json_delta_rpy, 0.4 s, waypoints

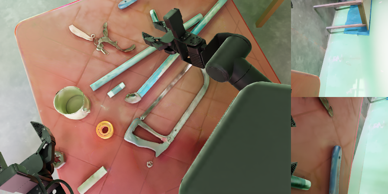R 472 -314 67, 85 -8 -52, -8 -100 3, 52. L 487 229 211, 96 -14 -25, -14 -99 -1, 108. Camera 169 61 836, 18 -21 -96, -75 -66 0

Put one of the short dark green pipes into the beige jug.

{"right": {"position": {"x": -1.3, "y": -54.2, "z": -11.3}, "rotation": {"roll": 1.2, "pitch": -1.5, "yaw": -11.2}, "grip": 0.43}}
